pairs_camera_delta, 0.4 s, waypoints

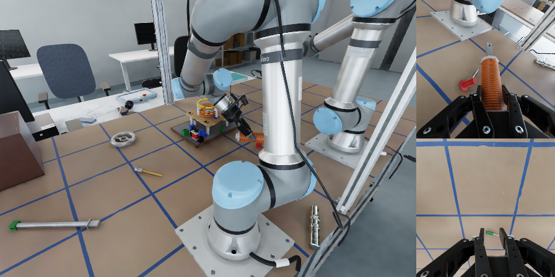R 415 -293 1229, 27 67 69, -64 -41 65, 34. L 201 -7 912, 67 73 11, -18 30 -94, 45. Camera 579, -1 -84 -54

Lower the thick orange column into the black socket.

R: position x=+0 y=+0 z=+0 grip=-1 | L: position x=-66 y=-90 z=+31 rotation rx=+11.4 ry=+2.0 rz=+19.5 grip=-40
